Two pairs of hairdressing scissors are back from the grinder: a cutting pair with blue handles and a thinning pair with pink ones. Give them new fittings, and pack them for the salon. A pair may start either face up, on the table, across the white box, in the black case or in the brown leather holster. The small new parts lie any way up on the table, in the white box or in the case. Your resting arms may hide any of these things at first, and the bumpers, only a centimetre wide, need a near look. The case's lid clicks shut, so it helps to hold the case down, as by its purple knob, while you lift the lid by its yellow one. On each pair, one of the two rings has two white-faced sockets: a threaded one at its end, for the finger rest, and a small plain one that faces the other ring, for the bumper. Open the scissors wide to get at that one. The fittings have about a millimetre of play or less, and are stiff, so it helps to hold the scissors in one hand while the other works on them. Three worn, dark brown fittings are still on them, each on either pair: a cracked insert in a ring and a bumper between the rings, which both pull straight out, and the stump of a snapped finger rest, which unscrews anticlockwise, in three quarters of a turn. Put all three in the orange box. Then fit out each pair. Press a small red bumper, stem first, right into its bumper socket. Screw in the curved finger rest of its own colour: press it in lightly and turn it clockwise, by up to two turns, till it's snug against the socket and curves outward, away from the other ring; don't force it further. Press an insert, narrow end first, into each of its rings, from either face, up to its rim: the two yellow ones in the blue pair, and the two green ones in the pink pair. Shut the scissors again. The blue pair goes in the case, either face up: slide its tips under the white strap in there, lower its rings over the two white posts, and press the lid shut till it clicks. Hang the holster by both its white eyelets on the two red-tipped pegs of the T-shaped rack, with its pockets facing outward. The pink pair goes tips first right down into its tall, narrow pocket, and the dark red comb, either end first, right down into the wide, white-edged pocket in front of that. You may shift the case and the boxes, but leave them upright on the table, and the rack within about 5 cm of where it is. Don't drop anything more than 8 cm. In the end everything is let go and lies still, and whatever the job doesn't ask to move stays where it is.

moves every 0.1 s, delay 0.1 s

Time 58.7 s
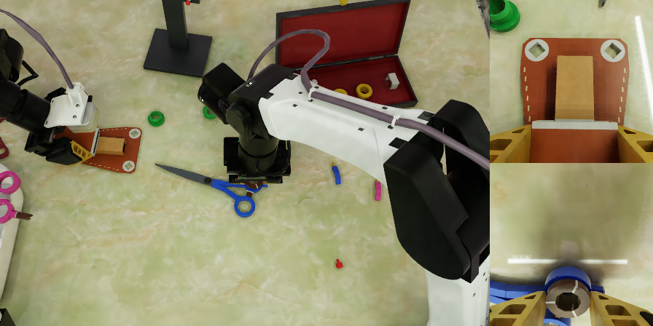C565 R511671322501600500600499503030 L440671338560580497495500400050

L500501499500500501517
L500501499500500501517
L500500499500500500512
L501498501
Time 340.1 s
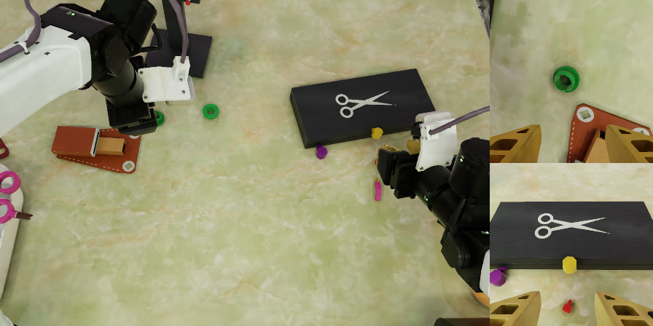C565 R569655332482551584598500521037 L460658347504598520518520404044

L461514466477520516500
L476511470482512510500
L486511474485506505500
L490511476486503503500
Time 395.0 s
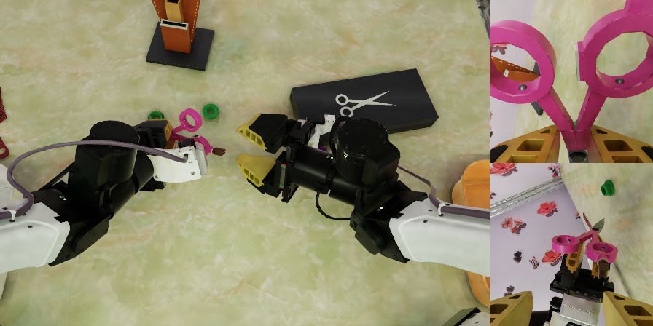C565 R504640324413523544503591458049 L476655336535550579520579441018

R501519495493499496500 L507483507505501495490
R501516497494500496500 L507484507504501495490
R501512498496500497500 L505488505503500496490
R500507499 L503493503502500497490
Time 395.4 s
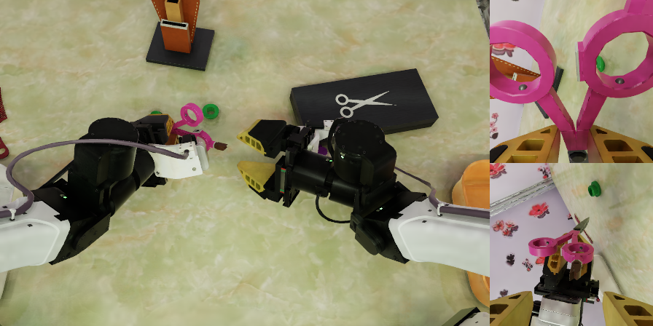C565 R504643323414528543506589454049 L477652338536547581522580444018

R500503501 L501498500
hold
L500502498
R500498501 L500502498
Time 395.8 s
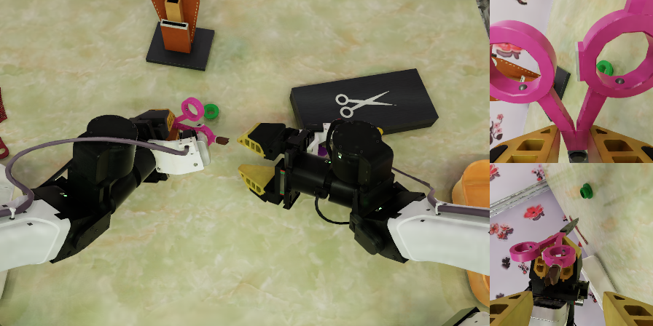C565 R504645322414530542507587452049 L477651339536545582524581446018

R500498501 L500502498
R500498501 L500502498
R500498501 L500502498
R500498501 L500502498
R500498501 L500502498
R500498501 L500502498
R498495503500499499500 L500502499
R496491505500498496500 L500502499
R494488507499498494500 L500502499
R492482509500497494500 L500502499
R495483506500498496500 L500502499
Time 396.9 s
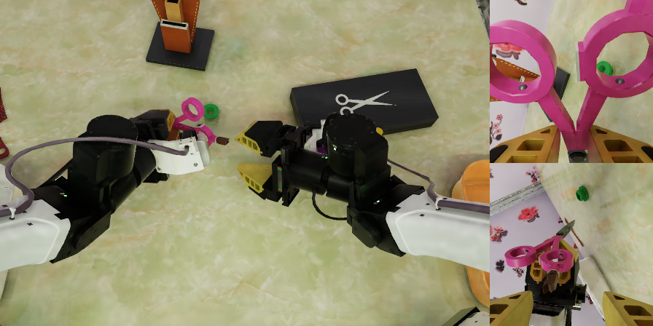C565 R503645324415535540512586451049 L478651339537545582524580445018

R498487502 L500502499
R500491499 L500502499
R499489500 L500502499
R498486501 L500502499
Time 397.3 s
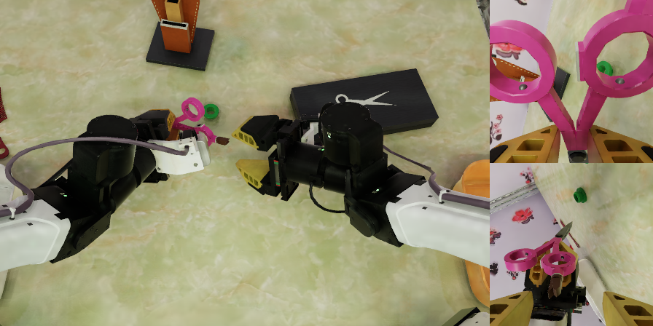C565 R503645324416539539516585449049 L478651339537545582524580445018

R498485502503499502500 L500502499
R498485502503499502500 L499502499
R498489501 L499502499
R499495500 L499502499
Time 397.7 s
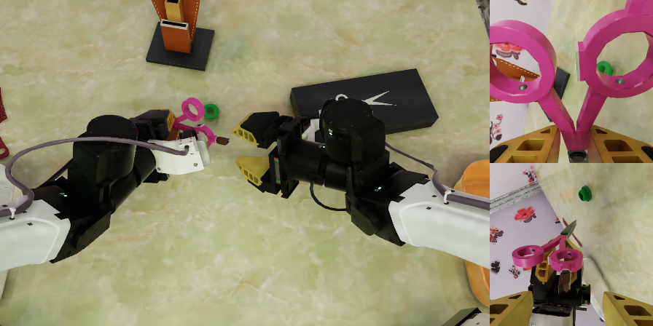C565 R503642325416537539515586451049 L478651338537545582524580445018

hold
hold
hold
hold
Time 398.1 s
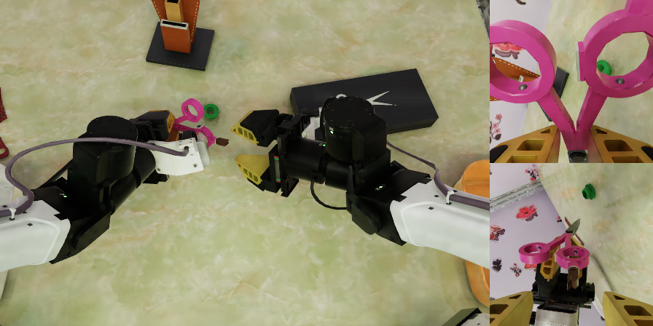C565 R502641325416537539515586452049 L477651338537545581524580445018

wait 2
R497502501
R495503502
R493504504
R491506504
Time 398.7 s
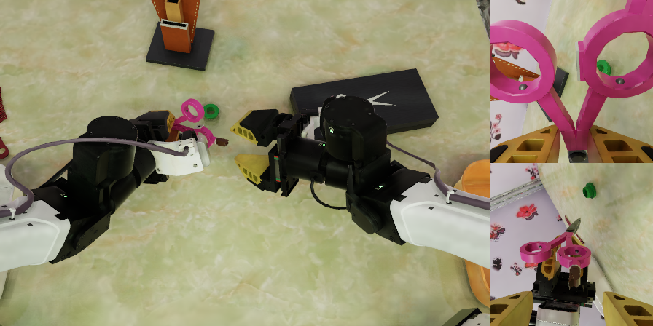C565 R502641325415536539515586452049 L477651338537545581524580445018

R490509504
R490510505
R490508506
R490506508
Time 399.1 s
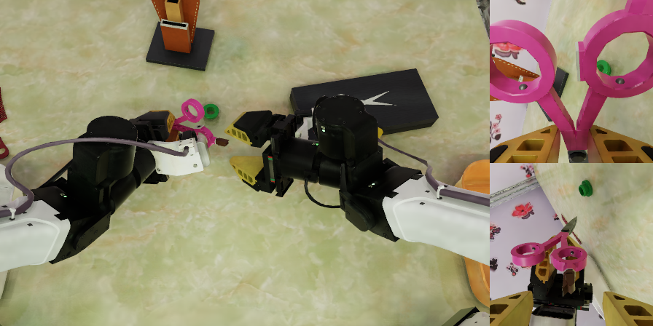C565 R500643325415538537517585451049 L477651338537545581524580445018

R489504508502502501500
R489503509502503502500
R492502509502503502500
R495501508502504502500
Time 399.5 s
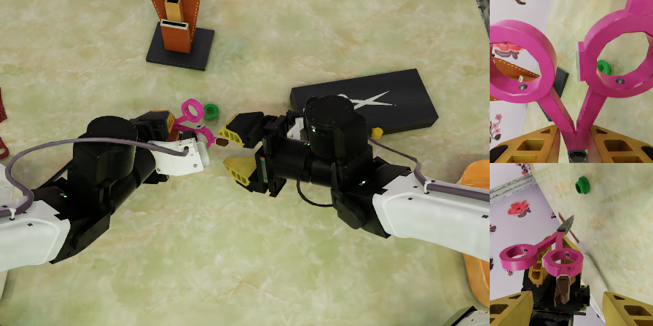C565 R497644325414538535518585451049 L477651338537545581524580445018

R497500508502504501500
R497500508502504501500
R497501508501504501500
R498501507501504501500
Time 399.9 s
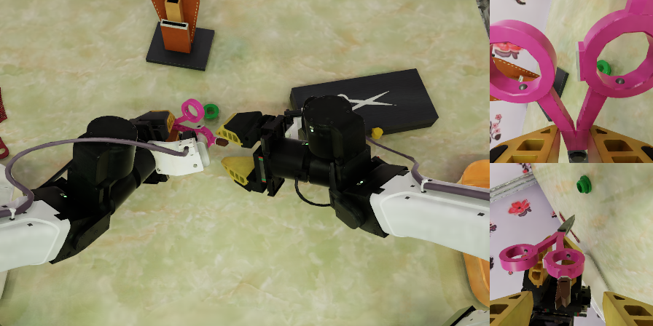C565 R497644325414537535517586451049 L477651338537545581524580445018

R498501506501504501500
R499500504
R500500503
hold
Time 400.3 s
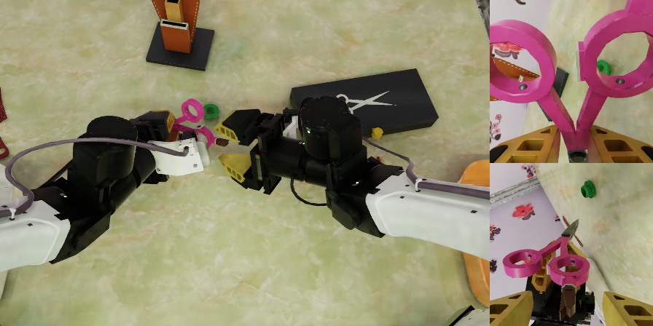C565 R496644327415536538515586452049 L477651338537545581524580445018

R501502500
R501502499
R501502499
R501502499
R501503499
R501502499
R501502499
R501502499
R502503498
R502504498
R502504498
R502504498
R502504498
R502504498
R502504498
R502504498
